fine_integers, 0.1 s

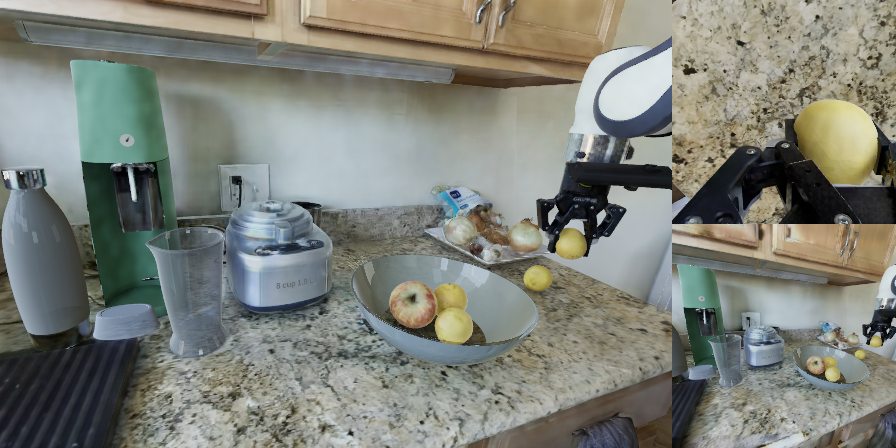R 468 -9 143, -1 -2 -100, 59 81 -2, 51. Camera 97 650 370, 87 -38 -32, -39 -92 5
46817,-935,14267,-9758,-29817,385,5077

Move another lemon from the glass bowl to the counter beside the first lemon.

46921,-4479,12753,-9128,-30079,3,1128
